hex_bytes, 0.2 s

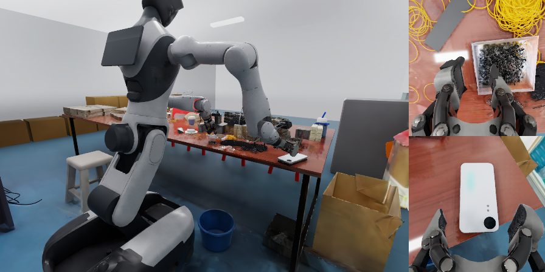R 433 312 928, 74 54 40, 51 -6 -86, 103. L 70 329 1385, 34 86 38, 74 0 -67, 36. Camera 381, 0 25 97, 100 -1 0

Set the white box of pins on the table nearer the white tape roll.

9AB7646E67FF7F97EA2317AC7FB88E8027F87FCB6A
